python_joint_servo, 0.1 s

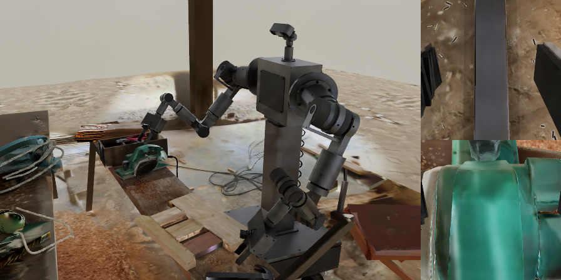R joints 124 -67 -69 -97 19 100 -23, 614 -441 185, 60 21 -77, 33 -94 0, 69. L joints 68 73 -120 -110 -18 108 30, 477 641 111, 53 -21 -82, -37 -93 0, 47. Camera 939 1617 935, -32 -88 -34, -94 34 0
right.servo_j([2.159, -1.178, -1.208, -1.697, 0.333, 1.737, -0.403])
right.gripper.move(0.069)
left.servo_j([1.181, 1.273, -2.093, -1.928, -0.314, 1.880, 0.525])
left.gripper.move(0.047)

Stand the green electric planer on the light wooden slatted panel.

right.servo_j([2.157, -1.179, -1.210, -1.687, 0.333, 1.725, -0.404])
right.gripper.move(0.067)
left.gripper.move(0.046)
